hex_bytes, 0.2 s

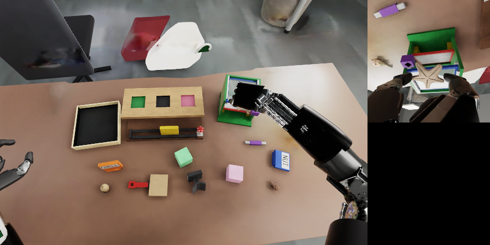R 202 518 340, 17 86 47, -94 1 34, 55, tips 15 9 151, 2 85 147, -6 34 79, -21 38 75, -39 42 75. L -426 463 165, 29 42 86, -75 -46 48, 39, tips -45 14 140, -33 75 137, -20 31 71, -5 35 68, 12 40 69. Camera 667, 0 89 46, 100 0 0

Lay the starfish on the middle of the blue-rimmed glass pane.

5FC86D8E4839801845E2E8008008008008008008008008008008008008008008008008008008008008009C1800800800800800800800800800800800800800800800
